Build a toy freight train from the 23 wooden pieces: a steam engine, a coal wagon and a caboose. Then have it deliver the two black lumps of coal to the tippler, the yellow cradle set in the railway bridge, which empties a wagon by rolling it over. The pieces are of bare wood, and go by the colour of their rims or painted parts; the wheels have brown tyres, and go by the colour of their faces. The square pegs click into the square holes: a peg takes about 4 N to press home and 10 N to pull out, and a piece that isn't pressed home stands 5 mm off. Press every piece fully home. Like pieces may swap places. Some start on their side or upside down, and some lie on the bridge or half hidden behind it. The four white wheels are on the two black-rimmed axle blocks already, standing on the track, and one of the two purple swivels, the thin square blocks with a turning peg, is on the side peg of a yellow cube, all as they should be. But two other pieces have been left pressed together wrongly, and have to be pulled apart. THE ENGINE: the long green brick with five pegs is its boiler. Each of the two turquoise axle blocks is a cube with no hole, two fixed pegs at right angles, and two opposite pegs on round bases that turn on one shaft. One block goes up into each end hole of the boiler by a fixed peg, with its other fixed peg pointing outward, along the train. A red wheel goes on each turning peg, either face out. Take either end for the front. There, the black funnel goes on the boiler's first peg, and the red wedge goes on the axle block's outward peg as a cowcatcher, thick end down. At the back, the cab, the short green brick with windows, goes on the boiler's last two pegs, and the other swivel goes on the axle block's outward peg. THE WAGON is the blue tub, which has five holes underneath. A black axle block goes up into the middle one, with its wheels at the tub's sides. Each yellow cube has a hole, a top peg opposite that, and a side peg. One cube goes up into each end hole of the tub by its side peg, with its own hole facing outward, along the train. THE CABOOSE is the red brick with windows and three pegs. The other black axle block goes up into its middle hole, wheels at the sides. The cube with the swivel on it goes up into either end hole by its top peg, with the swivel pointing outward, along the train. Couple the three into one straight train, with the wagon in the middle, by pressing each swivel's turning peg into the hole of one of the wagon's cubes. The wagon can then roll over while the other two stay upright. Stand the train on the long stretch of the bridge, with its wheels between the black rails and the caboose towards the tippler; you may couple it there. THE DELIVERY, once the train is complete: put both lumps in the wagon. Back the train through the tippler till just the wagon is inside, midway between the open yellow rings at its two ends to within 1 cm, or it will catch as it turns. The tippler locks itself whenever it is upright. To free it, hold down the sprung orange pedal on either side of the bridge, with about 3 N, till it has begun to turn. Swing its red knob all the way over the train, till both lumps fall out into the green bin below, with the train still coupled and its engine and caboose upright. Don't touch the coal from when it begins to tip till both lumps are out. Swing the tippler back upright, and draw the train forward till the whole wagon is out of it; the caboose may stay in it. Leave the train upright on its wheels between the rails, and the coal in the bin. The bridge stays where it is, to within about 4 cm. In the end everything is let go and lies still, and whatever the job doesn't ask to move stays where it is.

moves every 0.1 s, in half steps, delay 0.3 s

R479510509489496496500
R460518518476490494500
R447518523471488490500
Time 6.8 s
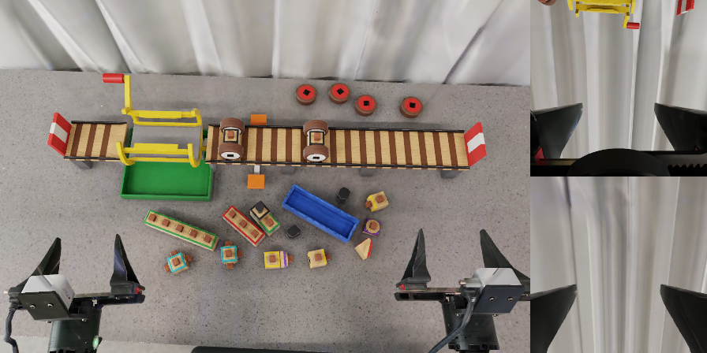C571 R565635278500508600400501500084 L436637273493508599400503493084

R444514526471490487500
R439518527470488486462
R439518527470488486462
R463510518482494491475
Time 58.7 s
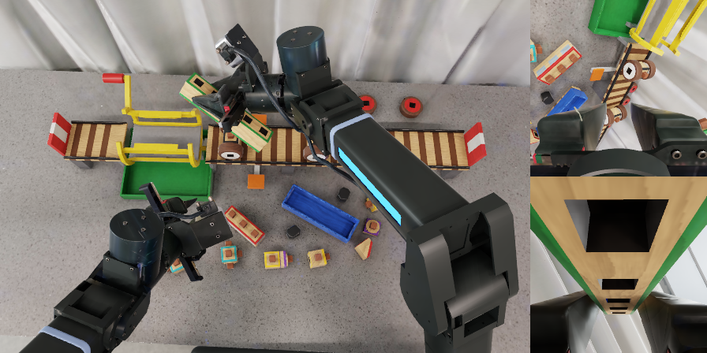C571 R471637333407533518469457415031 L470660291528567569463441572028

R500492503 L504496502
R500496500 L503496500
hold
hold
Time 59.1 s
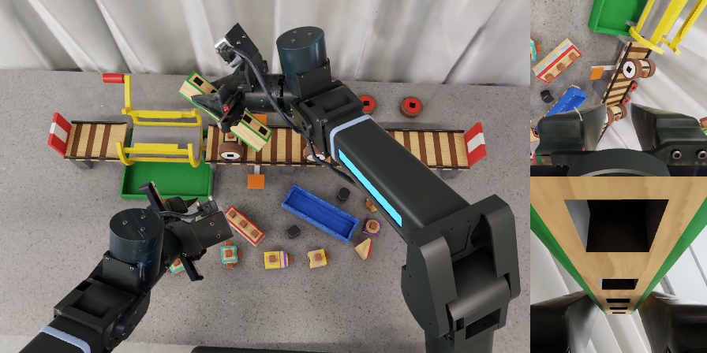C571 R471636334407533519468459415031 L470659292529567568463442572028

hold
hold
R501500502516498500490 L496508498494498502500
R500498503533494499490 L491516495488496505500
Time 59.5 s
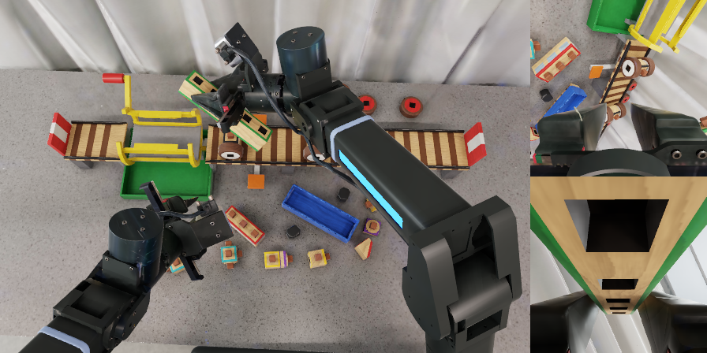C571 R471636334408533520467459415031 L470659292529567569463441572028

R499496506544494500490 L487522490482496507500
R499494506548494499490 L483524488482496507500
R499494506548494499490 L481524490482496507500
R498494504550494500490 L481524490482496507500
R500494503550494500490 L484522490482496507500
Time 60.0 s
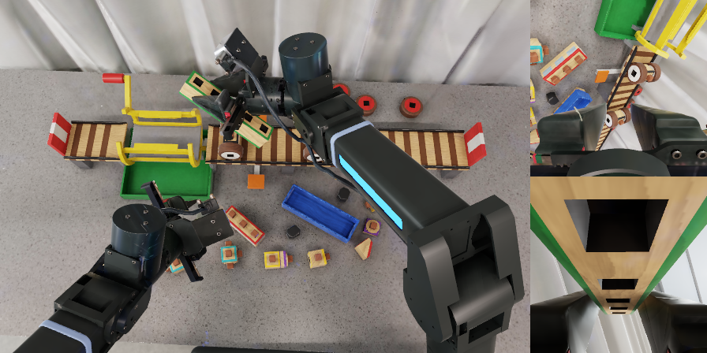C571 R471636334407529523470475408031 L470661291527572564464446576028

R501494504548494499490 L484524487481496508500
R499494506548494499490 L481524487480496507500
R499496506548494499490 L480526488481494508500
R501502504548494499490 L481526487481494508500
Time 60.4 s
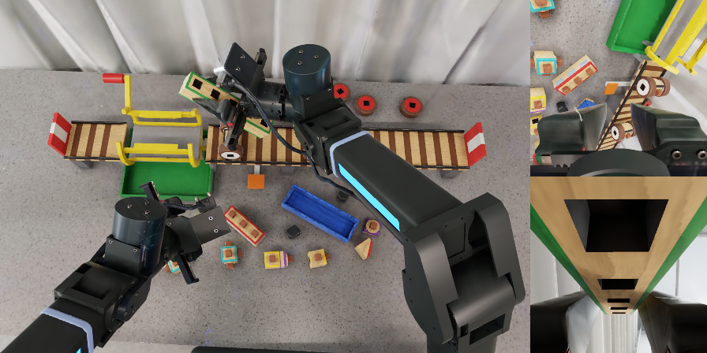C571 R471635334406522527473502404031 L467665289523579557464453580028

R501508504546494499490 L481526487481496508500
R503508503546494499490 L479524487480494507500
R503506503546494499490 L479526487478494508500
R501510502546494499490 L479528484478496508500
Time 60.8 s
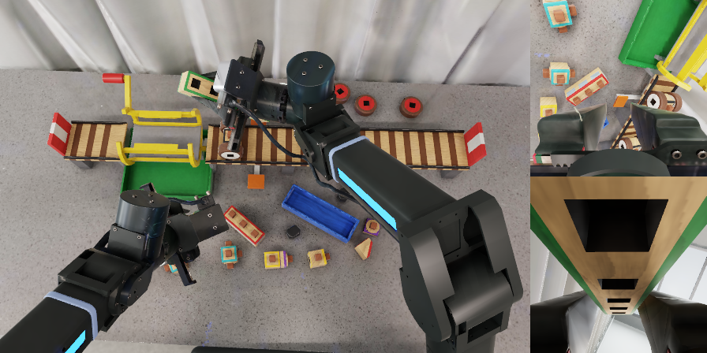C571 R470633335405513528477531408031 L465669288519586548463461584028

R503514500544494497490 L477528482476496509500
R505526496544498497490 L477528482476496509500
R508532494544500497490 L477530482475496510500
R508538491546502499490 L475532479473494512500
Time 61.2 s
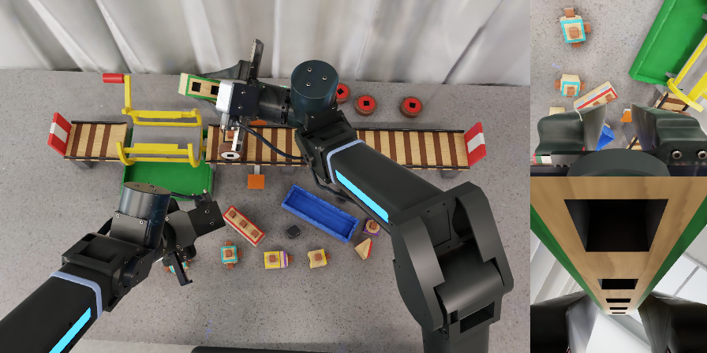C571 R470633335404505528480556420031 L462673286514592537462470588028

R508540491546504499490 L475532479473494512500
R509538490544504497490 L474532478473494512500
R508538491543506498490 L474532478472494510500
R508534491538506499490 L475532479474496509500
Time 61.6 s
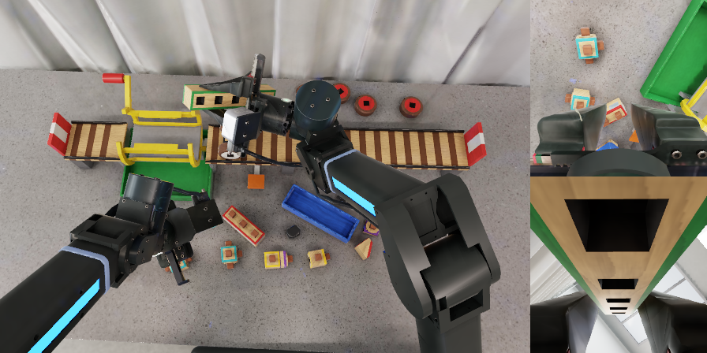C571 R471636333404499527481574436031 L459678284510596526461480590028

R508532494533506499490 L478528479478496508500
R506524498523504499490 L482522481482498507500
R504520499514504498490 L486518486487498506500
R504520499509504498490 L488518489491500505500
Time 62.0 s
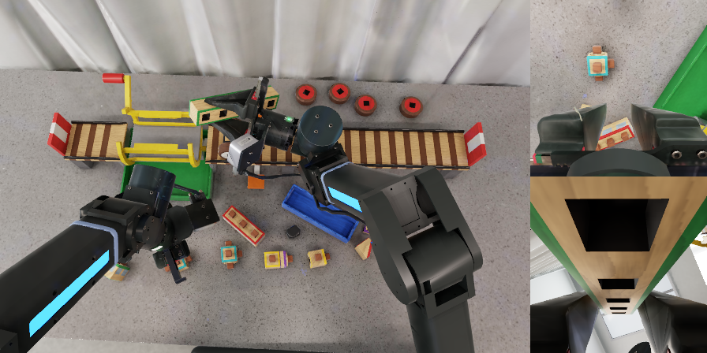C571 R473642330404492528481589459031 L456683282504599511458492590028

R504520502509504498490 L490518488491500505500
R504522502509502498490 L491518489493500504500
R504522502509502498490 L490518491494500505500
R503518500506502498490 L491516492494500505500
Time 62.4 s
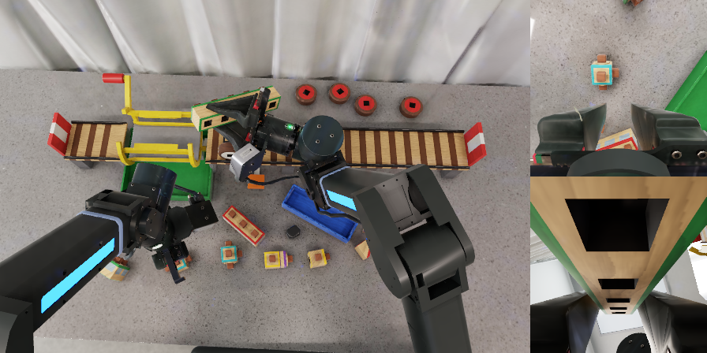C571 R473644329405488527480594472031 L454687280502600504457498590028

R503516500 L492510491495500504500
R504516502 L494506492
R503516503 L495502494
R503516503 L494502492
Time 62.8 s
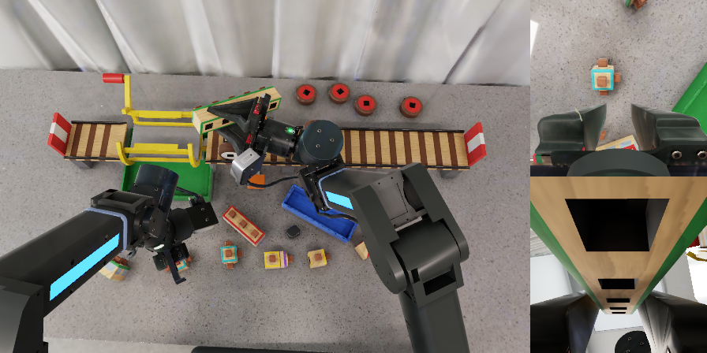C571 R474645329405487527480595478031 L453689280501600501457499590028

R503516503 L494502492
R503514503 L495502491
R503512503 L495502491
R501508502 L496502495
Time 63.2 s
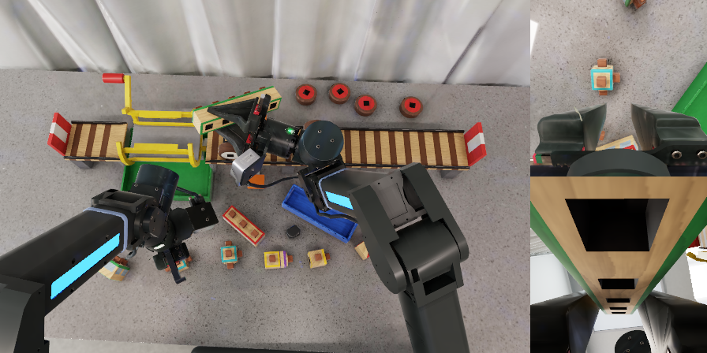C571 R474646328405487527480596478031 L453690280501600502457499590028

R500506500 L496502495
L499502496
hold
hold
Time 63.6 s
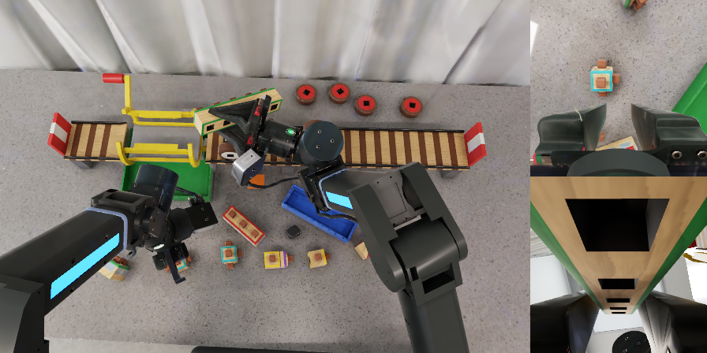C571 R474647329405488528481595477031 L453690280500600502456499590028

hold
L499508480
L501512463
L503524469
L504530489
L502532499
L502522499
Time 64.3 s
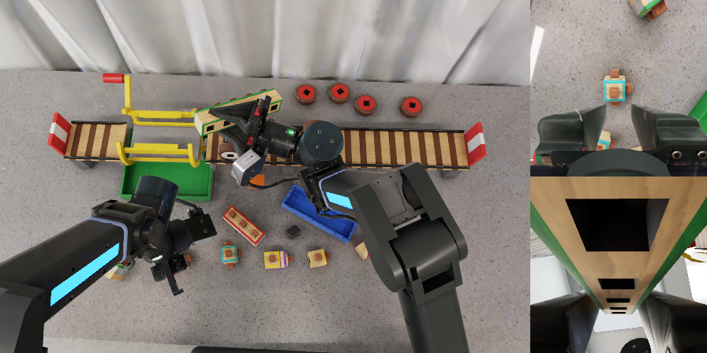C571 R474647329405488528481595477032 L452692274499600498457501590028

L503518503
L502516506
L501518504
L501516504
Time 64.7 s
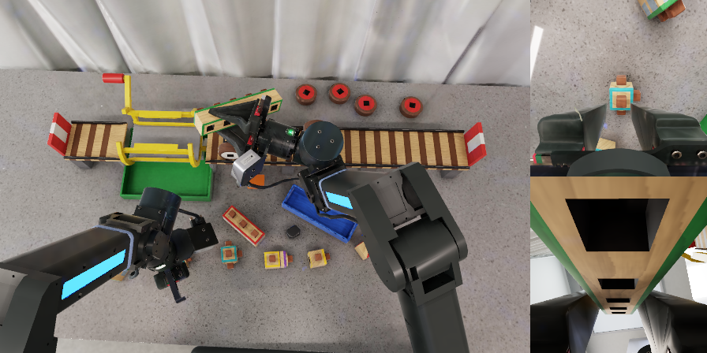C571 R474647329405488528481595477032 L452697272499600499457501590028

L501514504
L501514504
L501512504
L500506503
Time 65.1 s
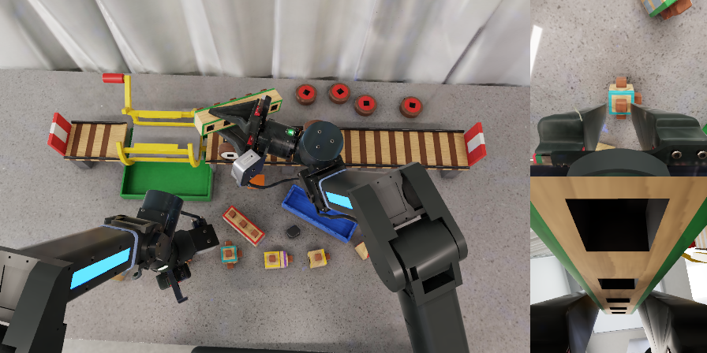C571 R474647329405488528481595477032 L453700272499600499457500590028

hold
L501500504500498500472
L501500504500498500472
L503502500499498498485
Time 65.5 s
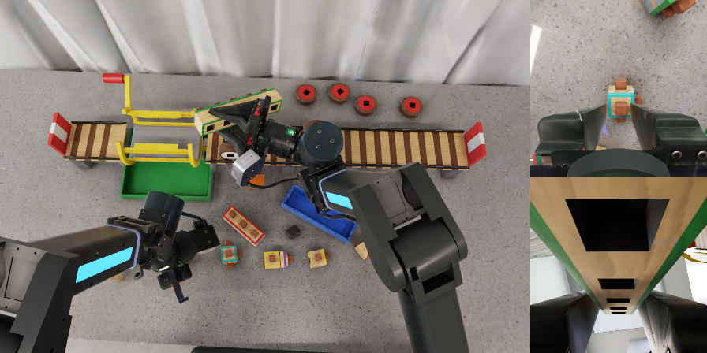C571 R474647329405488528481595477032 L453702272499600499457500590028

L503502500500500497487
L503500500500500497487
L502500499499500498487
hold
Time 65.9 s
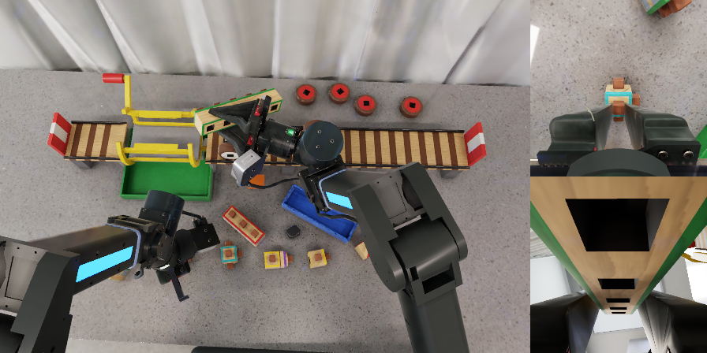C571 R474647329405488528481595477032 L453702273499600500457499590013

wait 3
L503480500
L504458502500500497490
L506442511504500492490
L508438519508502488490
L515440527511504478490
L521440535513506471490
L526440541516506466490
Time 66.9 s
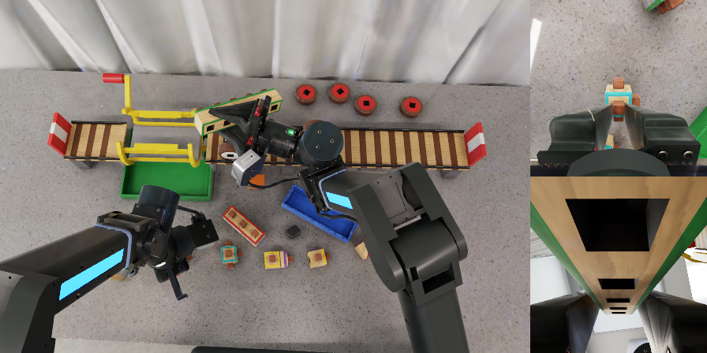C571 R474647329405488528481595477032 L454696274503600501457501590013

L529438544517508465490
L528438547518508462490
L528438547519508461490
L530436545519508461490
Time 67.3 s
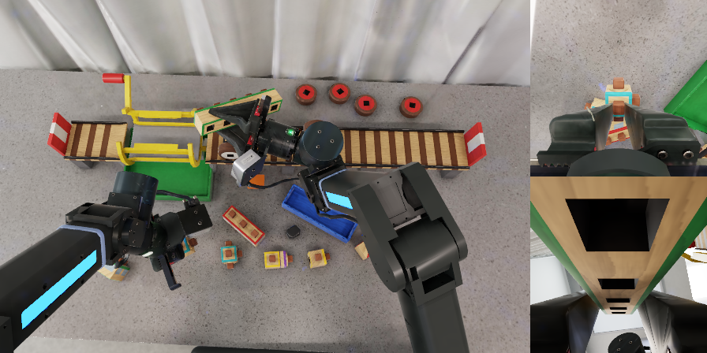C571 R474647329405488528481595477032 L458684279523597508458503591013

L531434547521508462490
L531434547521508462490
L528434547521508462490
L530432548521506459490
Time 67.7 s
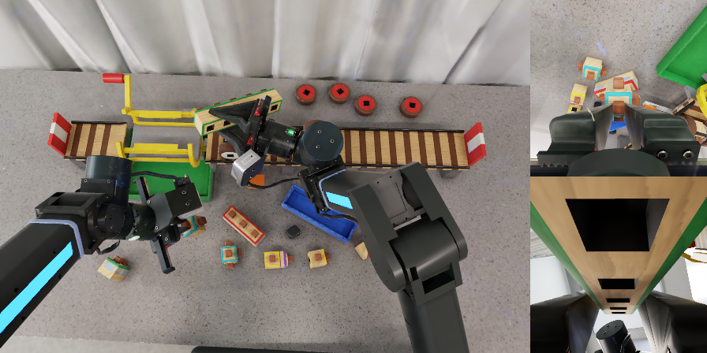C571 R474647329405488528481595477032 L463674287547587516462504592013

L530434548521506459490
L530432548522506461490
L528432549522506461490
L526434546521506462490
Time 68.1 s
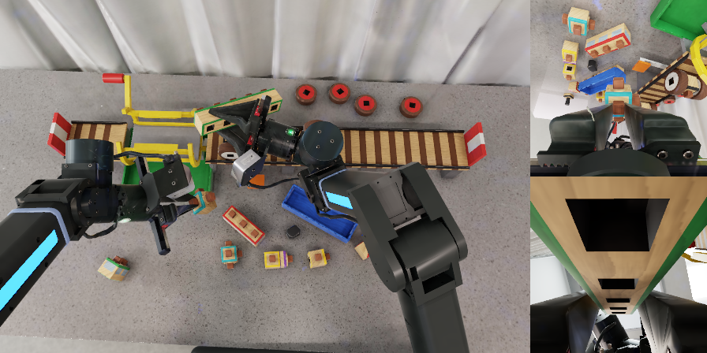C571 R474647329405488528481595477032 L468663295568570522466503594013

L523442540517504468490
L516456528512502477490
L512464527510502481490
L509468526510502484490
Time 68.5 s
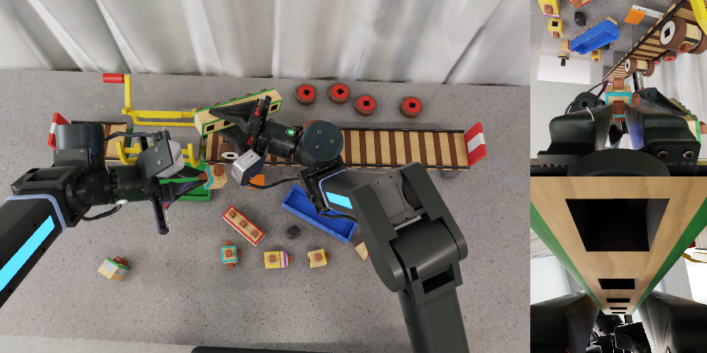C571 R474647329405488528481595477032 L473654302582551526469501595013

L506470526511502485490
L504474520509502490490
L500480518508500494490
L497484521506500495490
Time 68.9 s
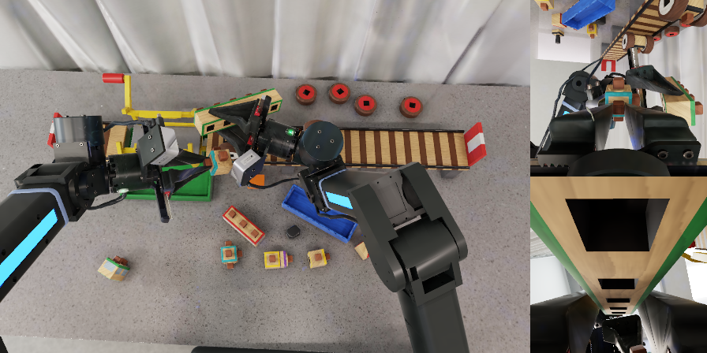C571 R474647329405488528481595477032 L476648307589536527471501596013

L495488522506500498490
L494488521506500498490
L495488519505500496490
L496490514
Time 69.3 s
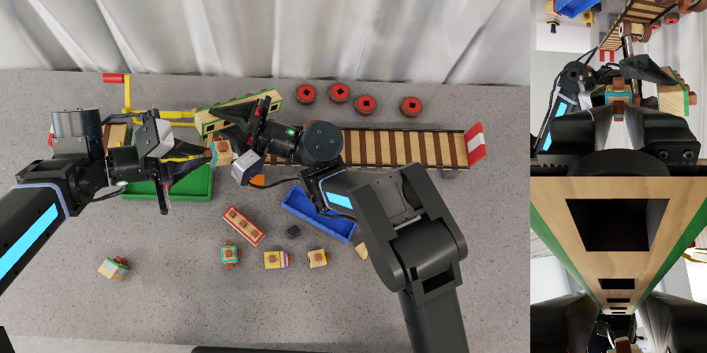C571 R474647329405488528481595477032 L476646310591531527471500596013

L498492510
L498492507
L498494507
L498494507
